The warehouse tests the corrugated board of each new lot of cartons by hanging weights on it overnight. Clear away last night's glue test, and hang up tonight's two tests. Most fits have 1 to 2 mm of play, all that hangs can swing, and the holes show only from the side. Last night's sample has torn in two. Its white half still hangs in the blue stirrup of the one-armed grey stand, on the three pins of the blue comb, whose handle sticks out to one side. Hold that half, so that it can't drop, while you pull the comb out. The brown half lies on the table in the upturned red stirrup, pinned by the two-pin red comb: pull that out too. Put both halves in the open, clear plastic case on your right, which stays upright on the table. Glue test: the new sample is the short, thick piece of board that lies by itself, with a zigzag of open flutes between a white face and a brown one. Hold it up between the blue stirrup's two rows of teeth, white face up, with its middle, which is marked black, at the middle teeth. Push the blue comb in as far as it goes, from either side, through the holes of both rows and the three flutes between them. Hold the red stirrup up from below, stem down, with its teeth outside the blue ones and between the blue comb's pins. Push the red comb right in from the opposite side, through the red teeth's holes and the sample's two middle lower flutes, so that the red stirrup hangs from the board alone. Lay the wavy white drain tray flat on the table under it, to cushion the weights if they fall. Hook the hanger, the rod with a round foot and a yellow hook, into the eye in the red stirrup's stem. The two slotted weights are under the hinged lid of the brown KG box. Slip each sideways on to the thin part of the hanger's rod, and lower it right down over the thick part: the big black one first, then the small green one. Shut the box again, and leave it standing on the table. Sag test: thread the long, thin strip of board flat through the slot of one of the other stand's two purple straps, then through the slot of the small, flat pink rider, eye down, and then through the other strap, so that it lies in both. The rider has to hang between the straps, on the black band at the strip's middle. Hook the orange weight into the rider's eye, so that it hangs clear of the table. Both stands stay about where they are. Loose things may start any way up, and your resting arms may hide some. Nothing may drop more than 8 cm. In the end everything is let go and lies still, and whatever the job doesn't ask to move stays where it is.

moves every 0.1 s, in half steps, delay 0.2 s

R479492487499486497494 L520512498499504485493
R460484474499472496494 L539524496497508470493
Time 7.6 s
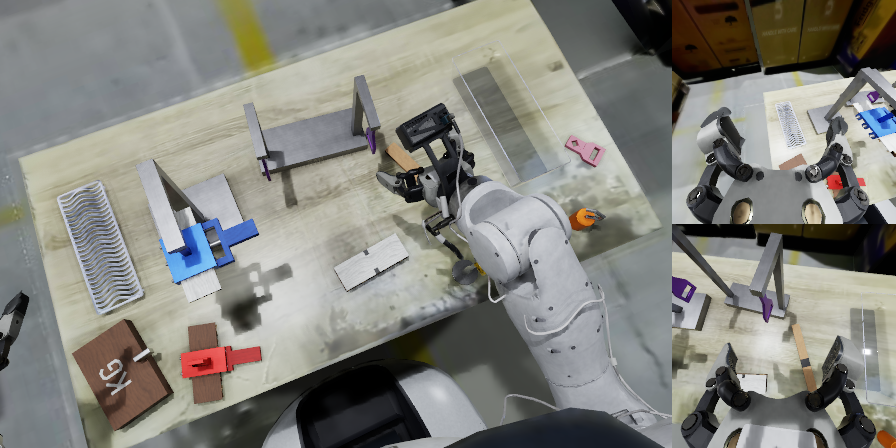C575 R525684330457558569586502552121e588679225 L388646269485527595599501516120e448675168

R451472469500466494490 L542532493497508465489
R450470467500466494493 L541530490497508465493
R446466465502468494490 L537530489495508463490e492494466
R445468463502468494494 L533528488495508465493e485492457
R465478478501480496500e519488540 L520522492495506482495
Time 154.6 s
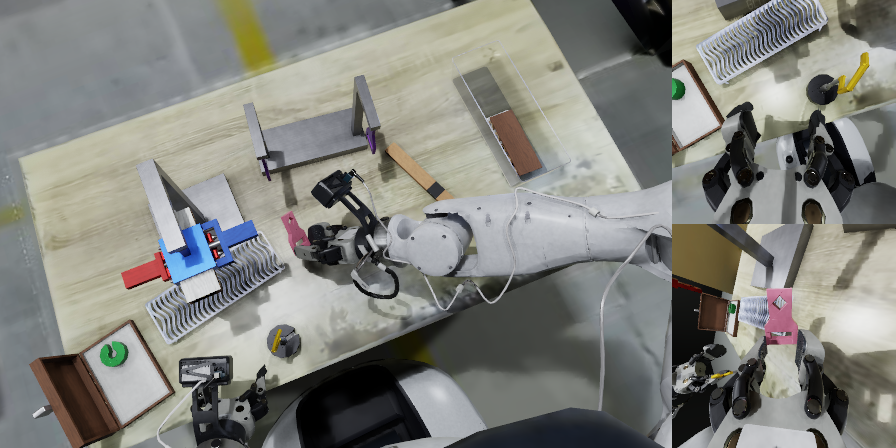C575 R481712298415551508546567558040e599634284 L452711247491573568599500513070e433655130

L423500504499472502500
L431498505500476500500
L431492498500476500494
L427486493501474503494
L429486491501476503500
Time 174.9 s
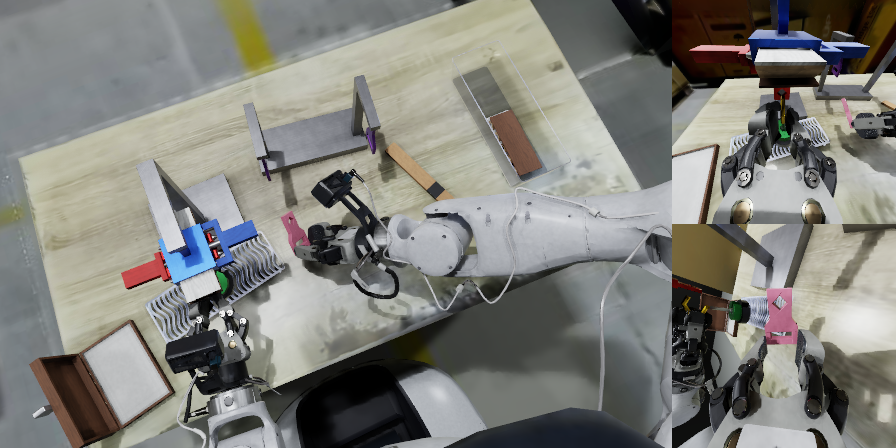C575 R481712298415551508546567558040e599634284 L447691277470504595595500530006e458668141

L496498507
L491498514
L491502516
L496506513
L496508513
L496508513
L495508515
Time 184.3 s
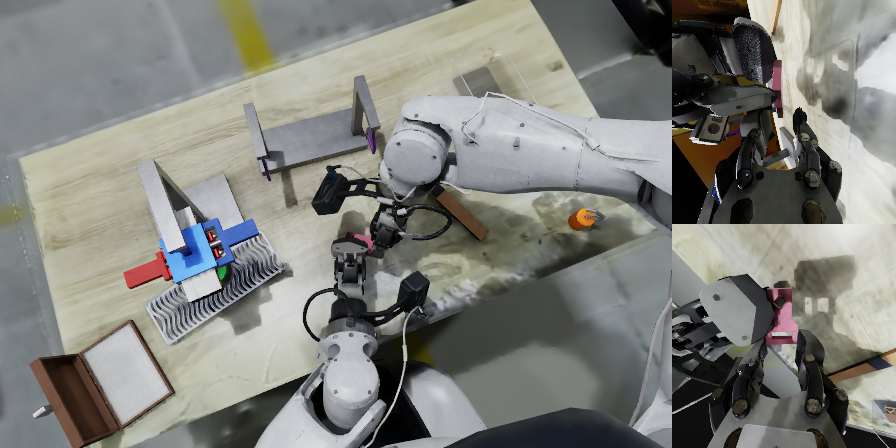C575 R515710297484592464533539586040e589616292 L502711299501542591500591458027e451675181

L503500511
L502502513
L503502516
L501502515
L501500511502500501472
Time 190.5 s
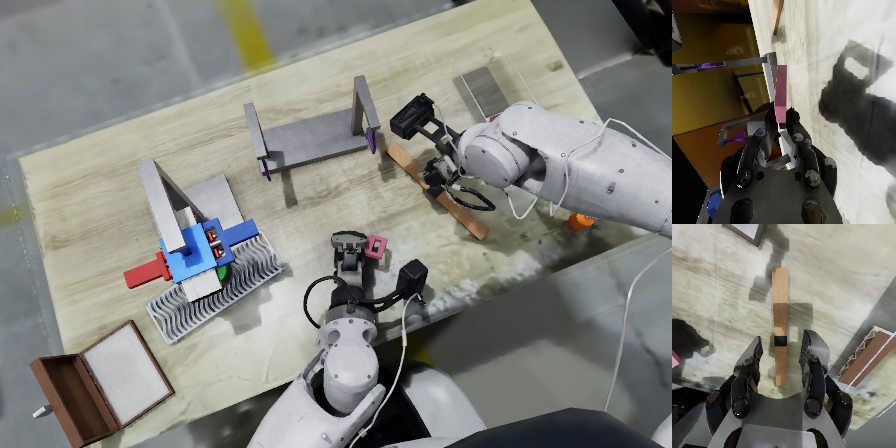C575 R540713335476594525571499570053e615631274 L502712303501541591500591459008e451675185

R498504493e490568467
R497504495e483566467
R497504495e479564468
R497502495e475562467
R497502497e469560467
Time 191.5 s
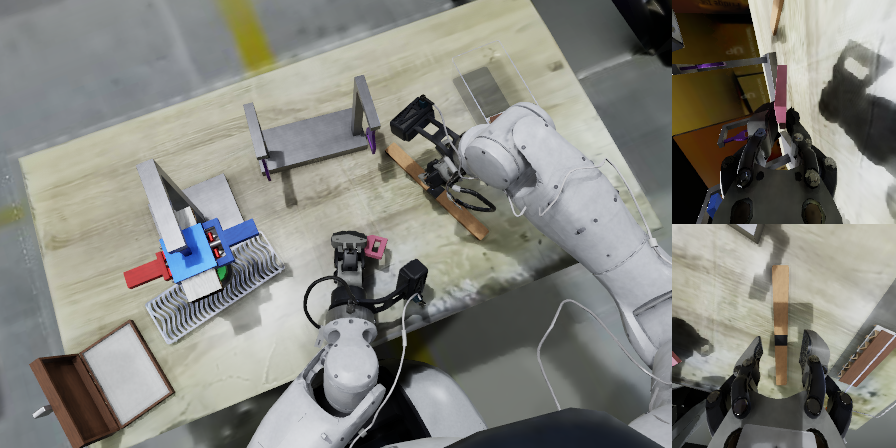C575 R539713334476594525571500570053e605661259 L502712303501541591500591459008e451675185

hold
hold
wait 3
R494522504
R491540510
R491540508499502497500
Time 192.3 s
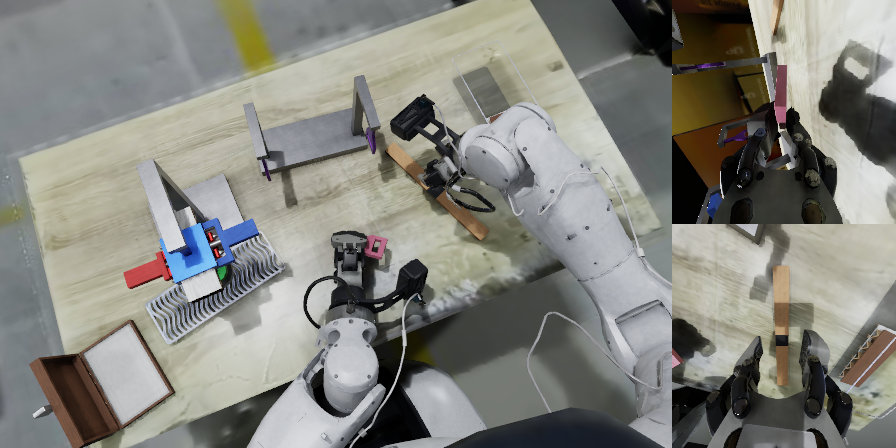C575 R539714335475594525572500570053e601665257 L502712303501541591500591459008e451675185

R491530508e505486516
R491524508e511482518
R501522509
R498518506
R496516505
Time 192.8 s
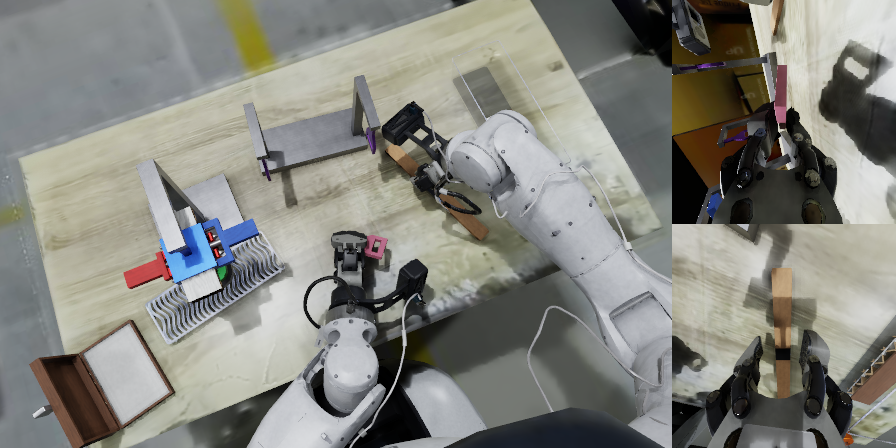C575 R537722336477594524572500569053e600664259 L502712303501541591500591459008e451675185

R494514504
R496514505e506488513
R496514505e508488513
R504510508
R501504504500500500460
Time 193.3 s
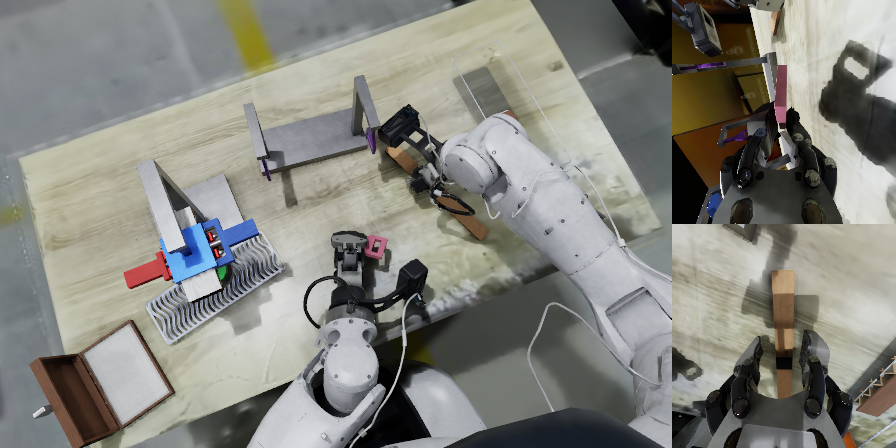C575 R536726337476594524572500569053e599664260 L502712303501541591500591459008e451675185

R501500504502500501460
R499500502502500501460
R500502500500500500476
R502502501500500500476
R501500503500500500476
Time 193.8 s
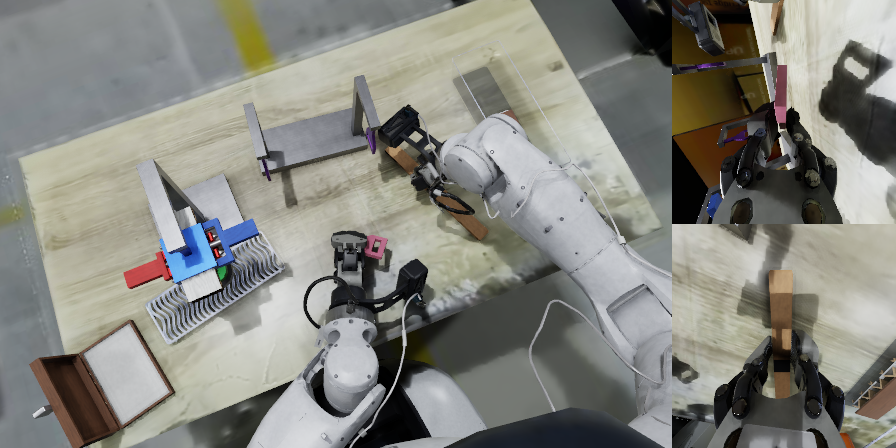C575 R536727337476594525572500569026e601662261 L502712303501541591500591459008e451675185

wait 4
R525474500
R549448497501498498490
R563422500506490496490
R561412495506482494490
R569410495509480490490e578426505
R574414499510478489490e581412503
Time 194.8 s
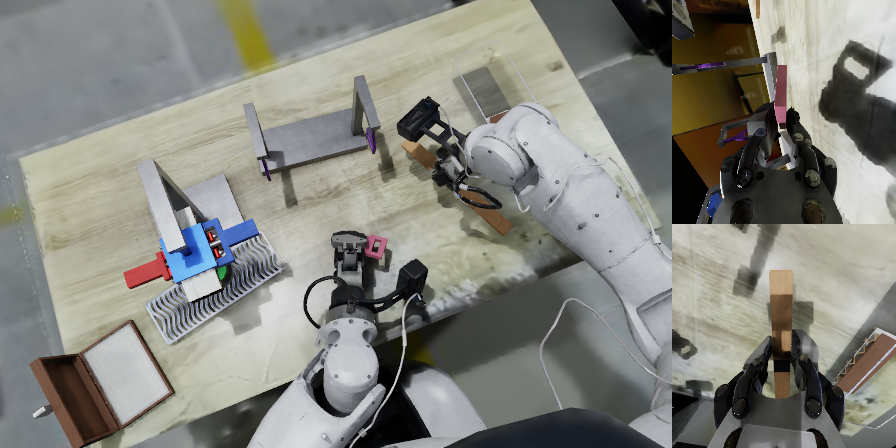C575 R546713336477594524567498574025e610656260 L502712303501541591500591459008e451675185

R577442510510476489490
R568466522510478495490
R568480524509480497490
R572488524508482496490
R575494522508480494490
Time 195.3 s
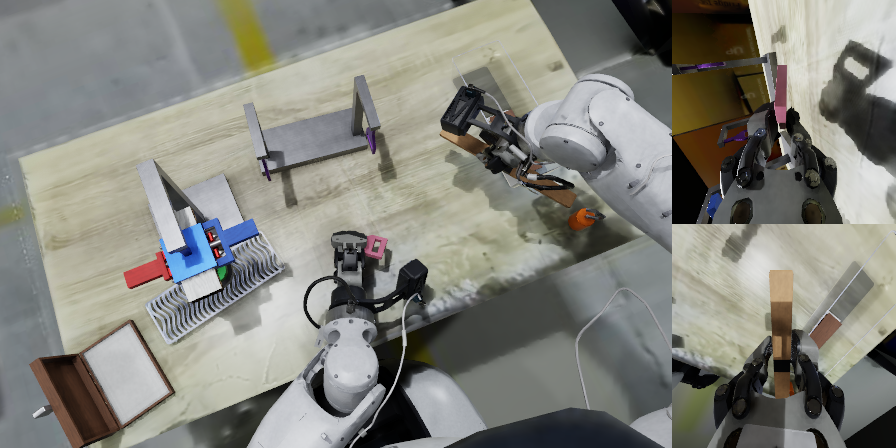C575 R563700339476593528549487586025e624640259 L502712303501541591500591459008e451675185

R573496522508482494490e528446490
R548498514504490495490
R535516507501492496490
R528528505502490501490
R532530504503492499490
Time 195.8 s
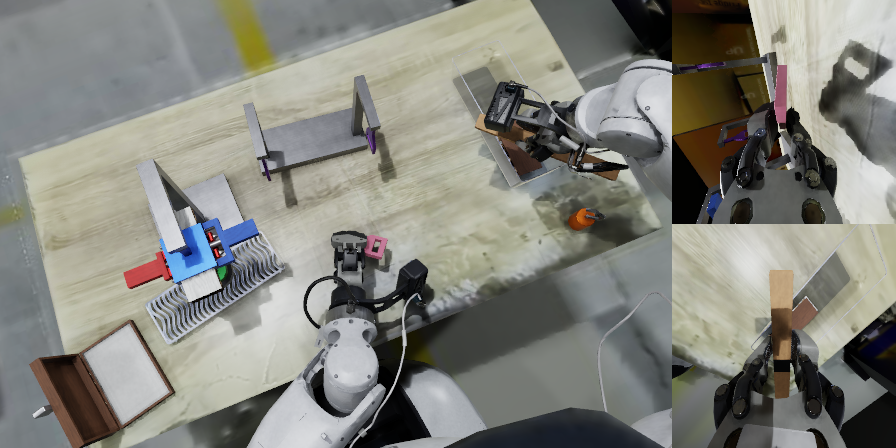C575 R576699344474592529536481591025e630631257 L502712303501541591500591459008e451675185

R526522504501494498490
R520516504501496498490
R511512504
R503512499
R501516498
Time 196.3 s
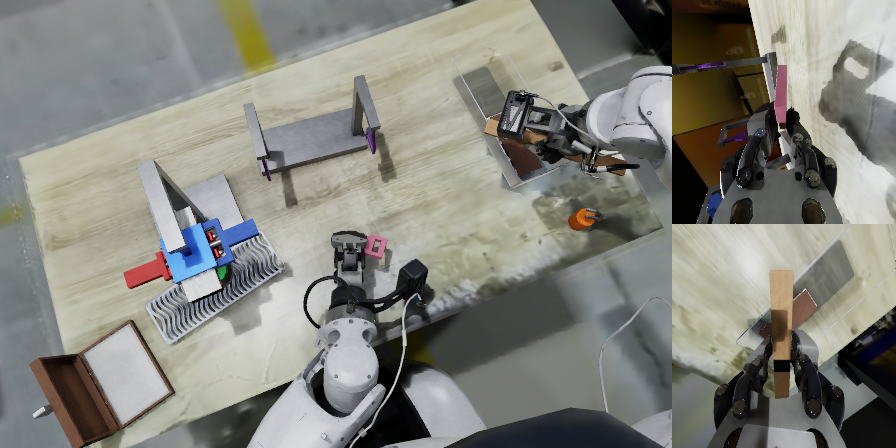C575 R582704345474592529531479593025e631631256 L502712303501541591500591459008e451675185

R499518497
R499518497
R498516499
R500510500
Re501492503
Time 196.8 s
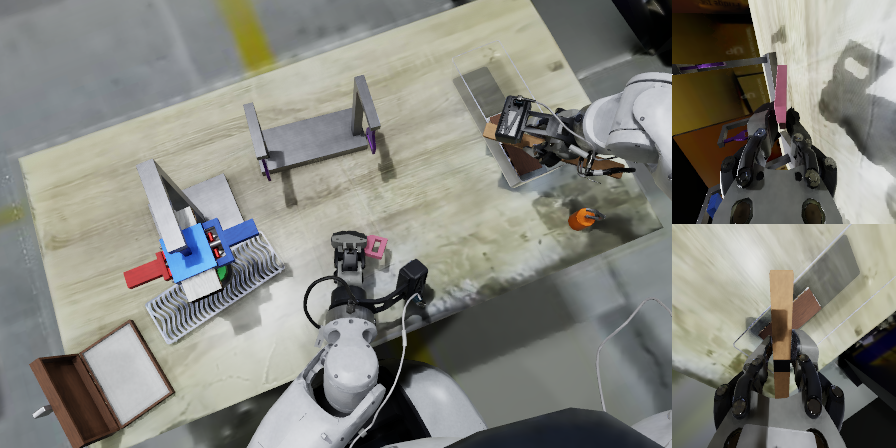C575 R582708345474592529531480593025e630632256 L502712303501541591500591459008e451675185

Re503490503
hold
hold
hold
R499502502
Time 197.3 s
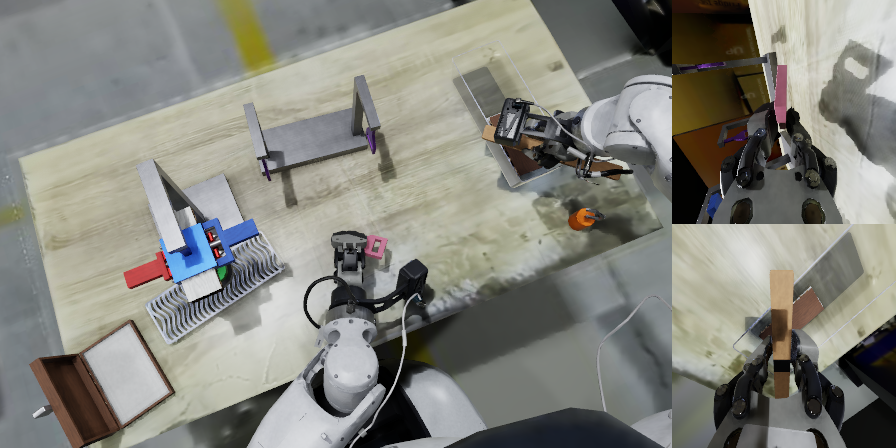C575 R582709345474592529531480593025e630632257 L502712303501541591500591459008e451675185

R500506500
R500504500500498500520
R499502497499498502520
R498502499499500502517
R501502498
R516472484501504503500
R529442470500508506500
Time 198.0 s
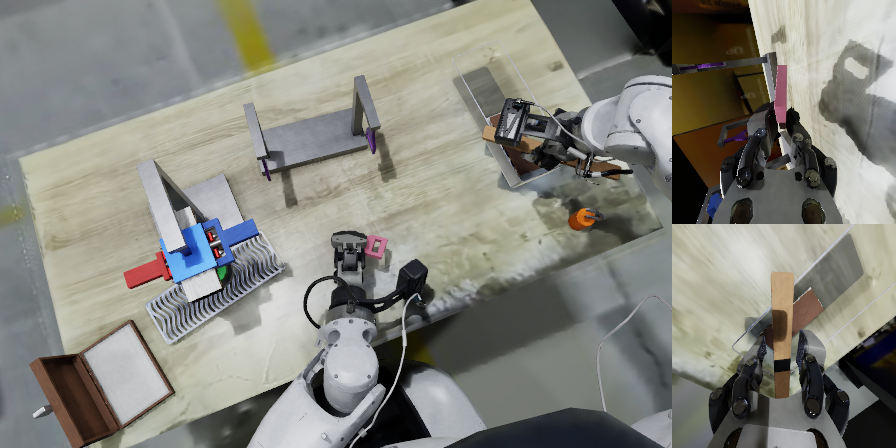C575 R582709345473592529531480593043e631625257 L502712303501541591500591459008e451675185

R547458461498514512500
R554494452496522518500
R567520442491526516500e485394499
R560518446491528520500
R552506456496528524500
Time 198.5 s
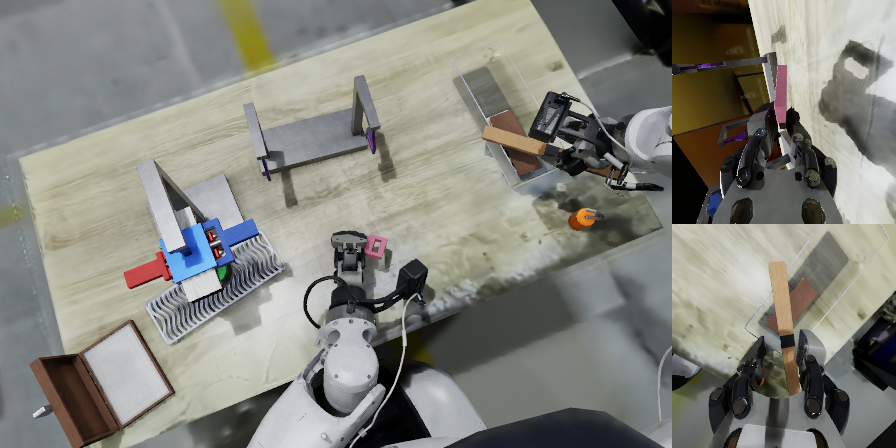C575 R591702336463587533549488586043e633597257 L502712303501541591500591459008e451675185

R550506456496528524500
R550508457496528526500
R545508460496526526500
R542510468496526526500
R538508473495526528500
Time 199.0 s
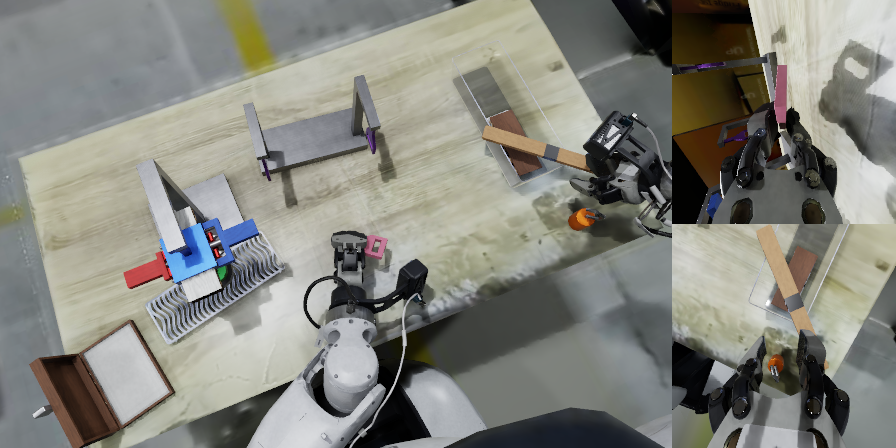C575 R602702326452577542570505571043e632589254 L502712303501541591500591459008e451675185

R535508476494526530500
R532510479494526530500
R527510482495524528496
R524510485496524530500
R523510489496524532500
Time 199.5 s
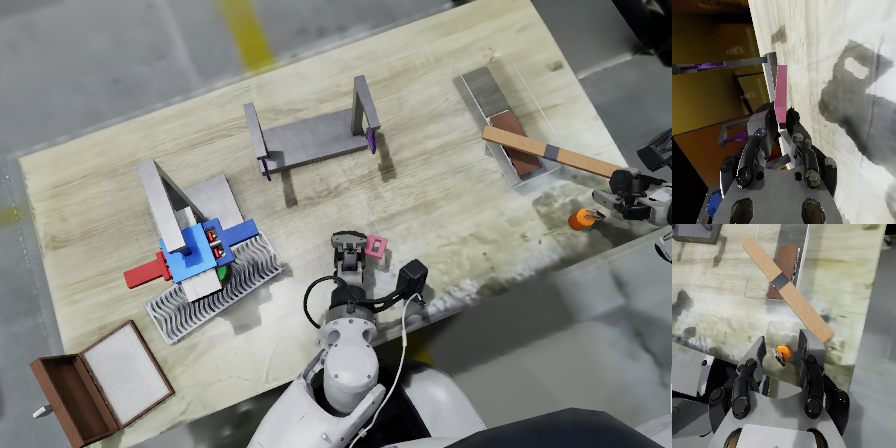C575 R610703321444565552580528552043e633593253 L502712303501541591500591459008e451675185

R523512489494522530500
R520512492496522530500
R517512493496522532500
R515514494494520532500
R514512496496520532500
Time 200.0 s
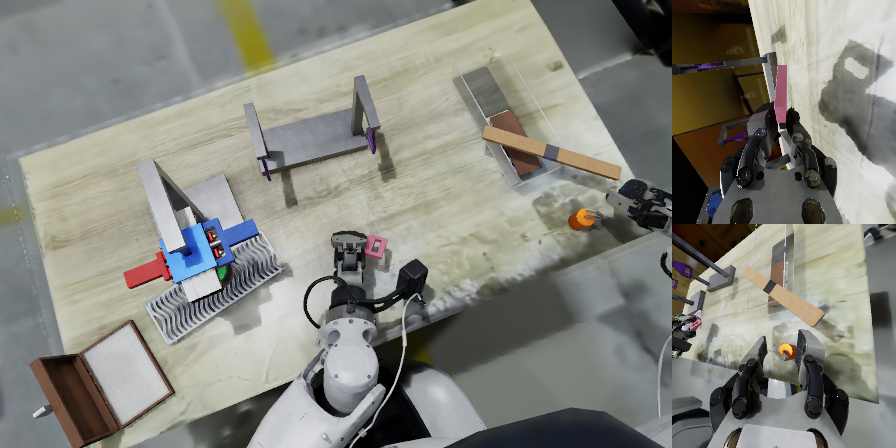C575 R615704320439548563577554534040e635601253 L502712303501541591500591459008e451675185

R509510499497524528500
R506512496496512518500
R499506497497514516500e516520463
R496498505499510515500e520524452
R493496508501504515500e523536436
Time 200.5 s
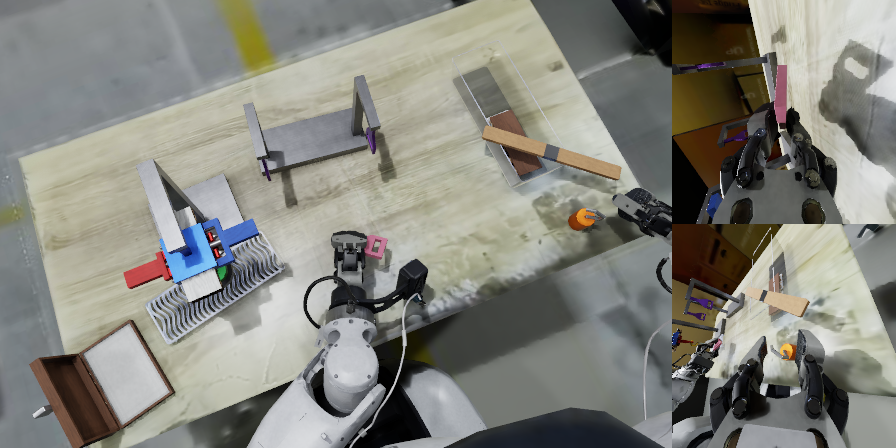C575 R618707319441539571570568521040e637608251 L502712303501541591500591459008e451675185

R493496508503498516500e525558411
R498498512501506528500e524596375
R494506513501516542500e515626366
R480520508498524556500e501650370
R463530509498528569500e486664388
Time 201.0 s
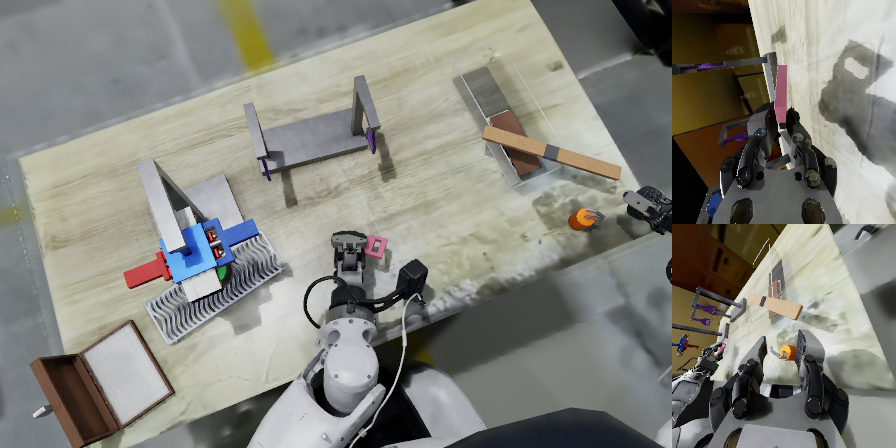C575 R624703320442537573569570518040e639614239 L502712303501541591500591459008e451675185

R449534513498528575500e474662413
R445530520500526576500e464650438
R455520523502524566495e460624455
R482506522503522547495
R505498516501522536500
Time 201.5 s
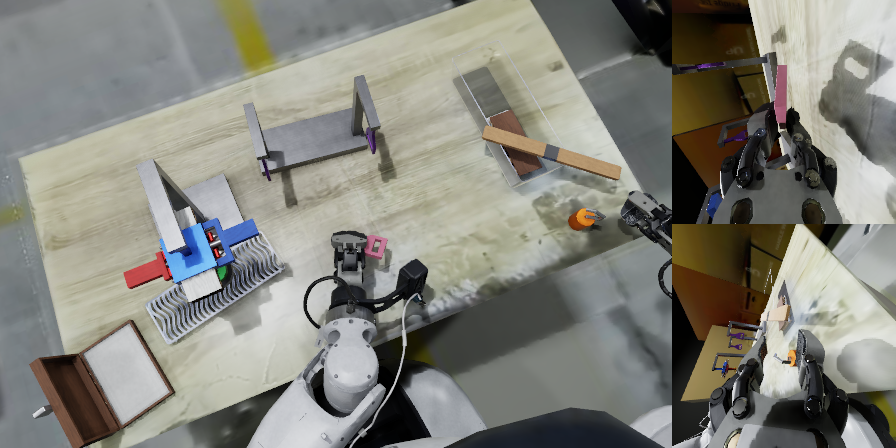C575 R621709321447514584533594505039e637635222 L502712303501541591500591459008e451675185

R506506508498520533500
R504506506498520533500e462558462
R504506506497520535500e455562458
R506494506503514522500
R500492506504504506500
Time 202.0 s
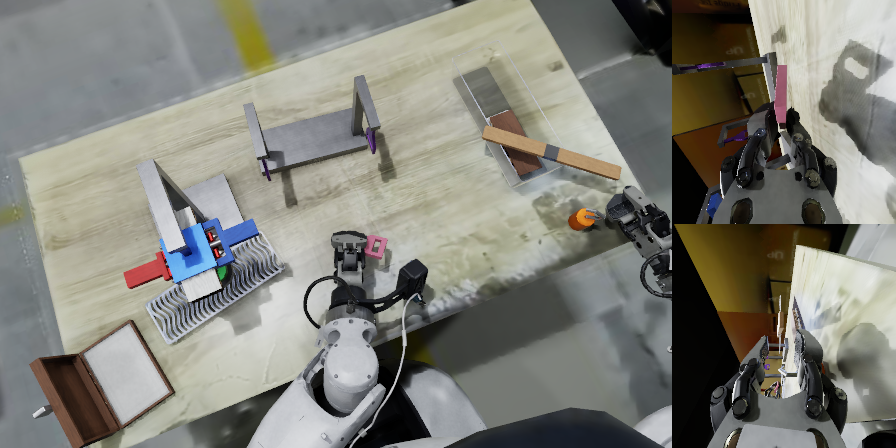C575 R623711323462502593502600498036e631648216 L502712303501541591500591459008e451675185

R501496503
hold
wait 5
R491502520
R486502535497500501500
R483500539
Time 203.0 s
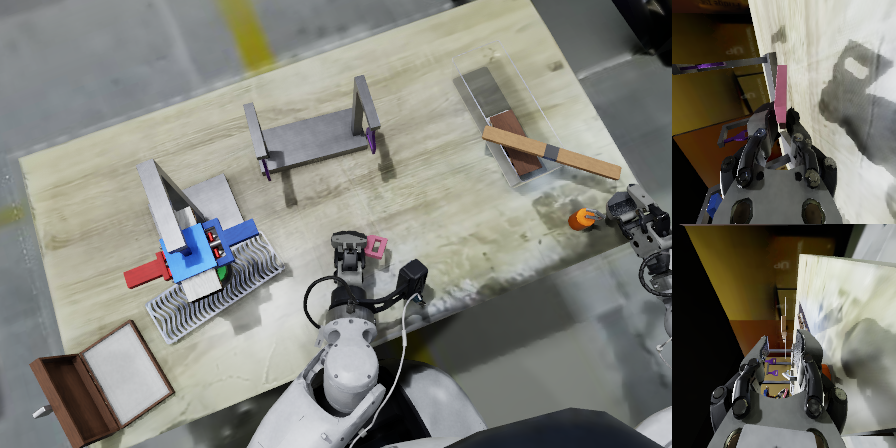C575 R623710325464500593500600500036e627653215 L502712303501541591500591459008e451675185

R487500532e484522510
R490502524e482524505
R497498516
R496498513
R496502513
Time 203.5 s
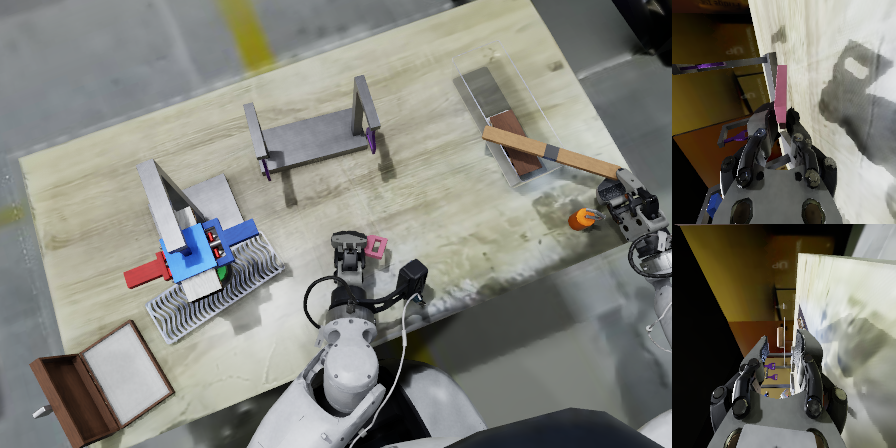C575 R620710332464500593499600499036e625656218 L502712303501541591500591459008e451675185

R496502513
R495500515
R495500515e490512505
R496500511e489512501
R500498506500502500465
